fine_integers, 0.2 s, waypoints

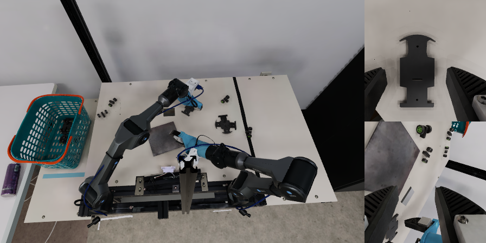R 214 -36 258, 58 65 -49, 18 48 86, 48. L 439 -117 179, 30 -24 -92, -59 -81 2, 74. Camera -172 -49 1061, 50 -2 -86, -5 -100 -1
21408,-3584,25802,6401,22963,12560,4816,43872,-11710,17901,28058,-9084,5501,7365

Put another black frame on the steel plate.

21408,-3582,25816,6397,22960,12563,4830,43765,-11794,16890,28080,-9199,5361,7432
